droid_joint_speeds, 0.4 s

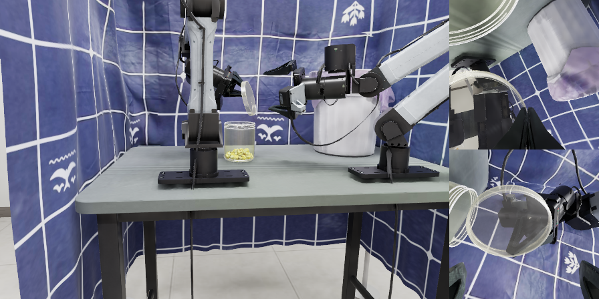R joints 60 46 11 31 4 -110, 163 36 208, 55 83 -6, -25 24 94, 98. L joints 2 90 67 -81 63 -47, 238 88 202, -8 -90 -43, 87 -28 42, 3. Camera -663 261 204, 98 -11 -19, -12 -99 1

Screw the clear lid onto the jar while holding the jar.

[0.00, 0.00, 0.00, 0.00, 0.00, 0.00, 0.00, -0.19, -0.02, 0.09, -0.16, -0.26, -0.06, 1.00]
